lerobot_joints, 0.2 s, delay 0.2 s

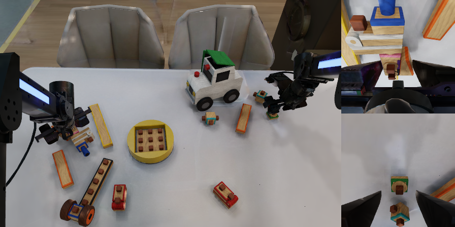R joints -18 158 119 -34 -7 -26, 529 -401 42, 26 4 -96, -15 99 0, 54. L joints -1 150 90 -2 -15 -28, 530 307 39, 43 26 -86, -53 85 -1, 57. Camera 5 27 702, 64 -7 -76, -11 -99 0
{"right_j1.pos": -18.2, "right_j2.pos": 157.7, "right_j3.pos": 118.7, "right_j4.pos": -33.5, "right_j5.pos": -6.5, "right_j6.pos": -25.7, "right_grip.pos": 64, "left_j1.pos": -1.2, "left_j2.pos": 150.3, "left_j3.pos": 90.4, "left_j4.pos": -1.8, "left_j5.pos": -15.2, "left_j6.pos": -27.6, "left_grip.pos": 68}

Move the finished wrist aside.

{"right_j1.pos": -17.9, "right_j2.pos": 158.1, "right_j3.pos": 119.7, "right_j4.pos": -34.6, "right_j5.pos": -5.6, "right_j6.pos": -25.3, "right_grip.pos": 66, "left_j1.pos": -1.0, "left_j2.pos": 150.3, "left_j3.pos": 90.3, "left_j4.pos": -1.6, "left_j5.pos": -15.2, "left_j6.pos": -27.5, "left_grip.pos": 95}
